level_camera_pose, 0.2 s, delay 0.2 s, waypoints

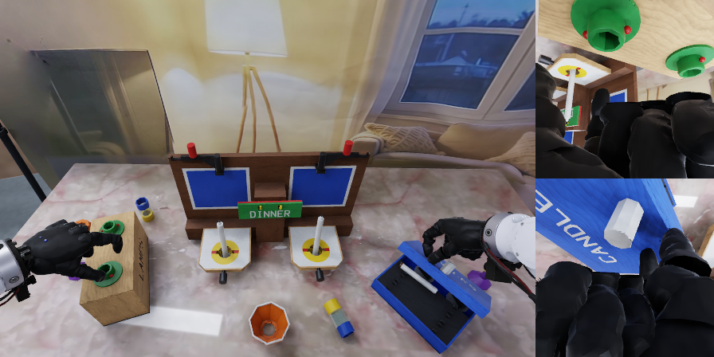R 350 559 339, -73 68 -8, -40 -52 -75, 6, tips -7 -141 174, -8 -161 176, -18 -134 104, -4 -136 98, 14 -135 95. L -326 538 304, 70 71 -12, 17 0 99, 43, tips 0 127 198, 4 181 186, 1 131 108, 14 131 99, 30 132 94. Camera 723, 0 70 71, 100 0 0
R588640335427568492460448425006t500500500i500500500m500500500r500500500l500500500 L418634326570571488517500599043t500500500i500500500m500500500r500500500l500500500

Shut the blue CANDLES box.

R580650330428569490460448425006 L418634326570571488517500599046
